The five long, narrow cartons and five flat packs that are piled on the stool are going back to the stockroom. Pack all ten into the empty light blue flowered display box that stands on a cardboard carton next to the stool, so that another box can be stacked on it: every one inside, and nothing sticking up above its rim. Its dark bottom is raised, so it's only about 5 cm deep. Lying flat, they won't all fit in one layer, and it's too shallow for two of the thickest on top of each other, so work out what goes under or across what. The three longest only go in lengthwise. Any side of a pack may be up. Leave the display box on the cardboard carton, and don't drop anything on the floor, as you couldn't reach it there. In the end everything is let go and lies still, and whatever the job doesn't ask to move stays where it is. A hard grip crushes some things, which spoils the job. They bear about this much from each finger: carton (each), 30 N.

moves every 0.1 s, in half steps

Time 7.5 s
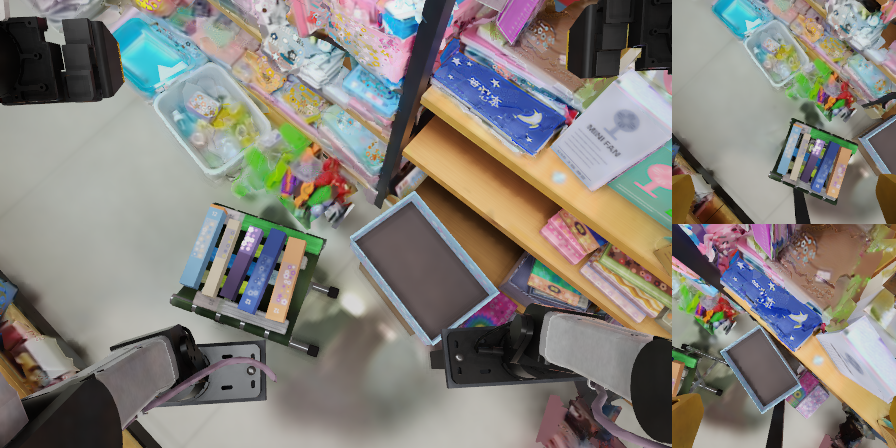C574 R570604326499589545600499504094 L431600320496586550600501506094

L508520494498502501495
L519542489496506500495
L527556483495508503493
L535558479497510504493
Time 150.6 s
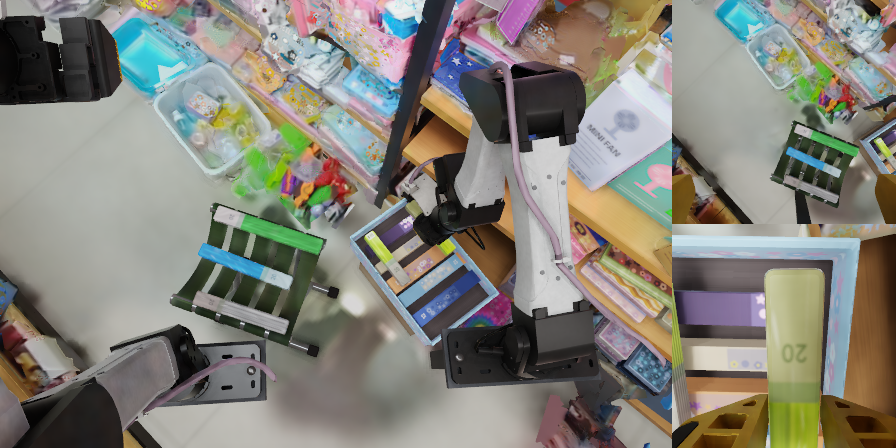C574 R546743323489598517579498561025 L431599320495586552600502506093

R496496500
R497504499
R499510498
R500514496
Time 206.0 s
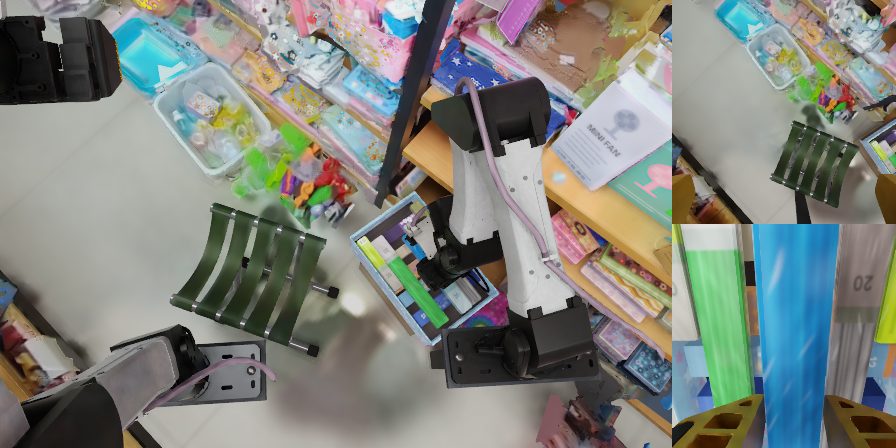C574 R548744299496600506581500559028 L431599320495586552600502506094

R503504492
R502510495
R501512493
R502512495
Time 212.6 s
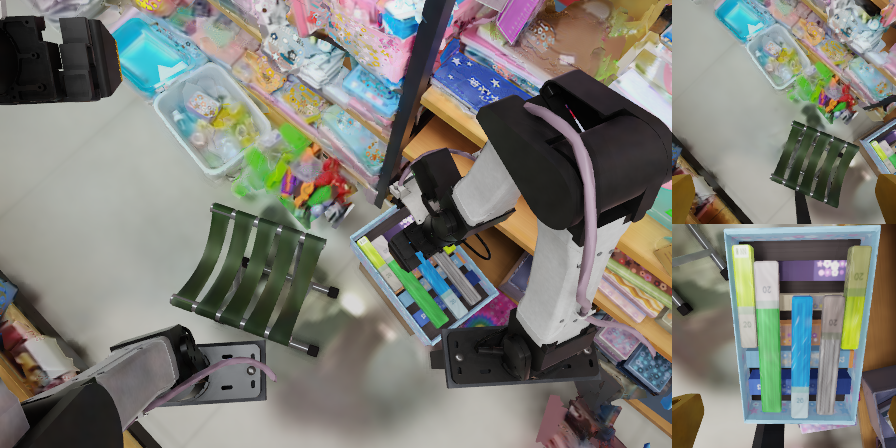C574 R537713308492599511581500559094 L431599320495586552600502506094

hold
hold
hold
hold
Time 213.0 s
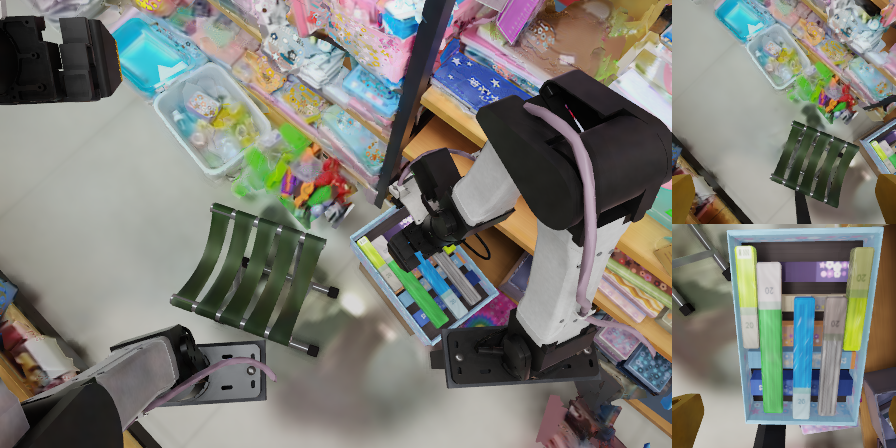C574 R537713308491599511580501559094 L431599320495586552600502506094

hold
hold
hold
hold
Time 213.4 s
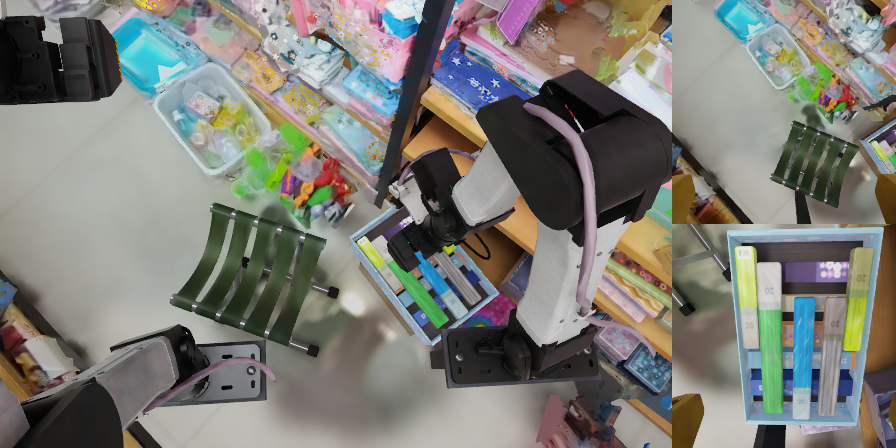C574 R537713308491599511580501559094 L431599320495586552600502506094

hold
hold
hold
hold
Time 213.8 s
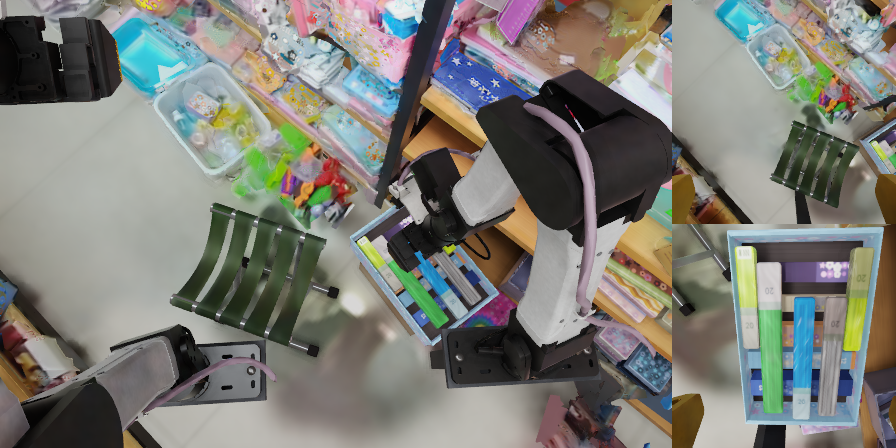C574 R537713308491599511580501559094 L431599320495586552600502506094

hold
hold
hold
hold
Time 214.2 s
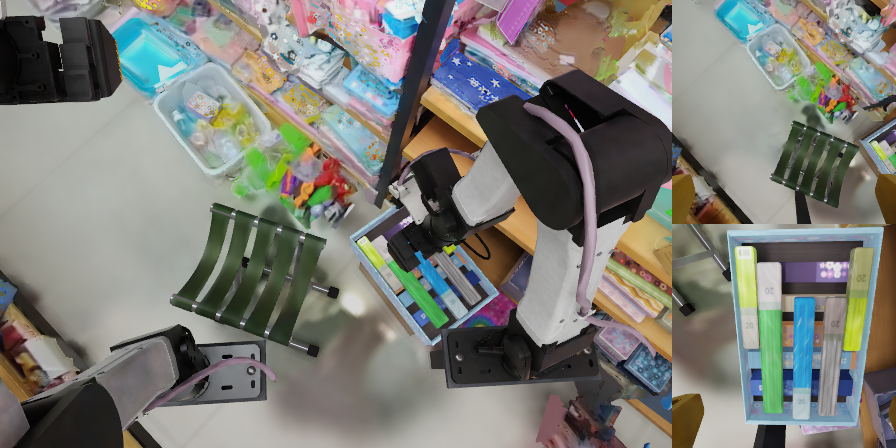C574 R537713308491599511580501559094 L431599320495586552600502506094

done
